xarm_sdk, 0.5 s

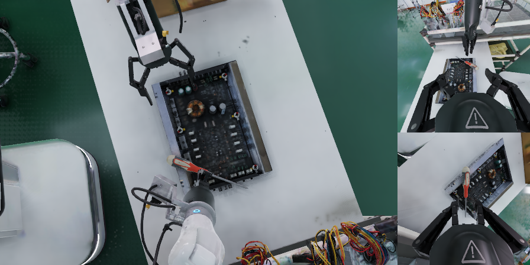R 382 -14 137, 5 37 -93, 46 81 35, 40. L 347 173 270, 24 -78 -57, -97 -23 -10, 99. Camera 371 -97 1354, 2 17 -99, 99 -12 0
right.set_servo_cartesian([382.2, -13.6, 137.1, 159.0, -7.6, 153.2])
right.set_gripper_position(340)
left.set_servo_cartesian([347.3, 173.3, 270.0, -170.3, -54.3, -84.7])
left.set_gripper_position(850)

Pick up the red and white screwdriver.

right.set_servo_cartesian([384.9, 10.7, 83.8, 158.9, -8.0, 153.6])
right.set_gripper_position(274)
left.set_servo_cartesian([347.4, 173.4, 270.0, -170.3, -54.3, -84.7])
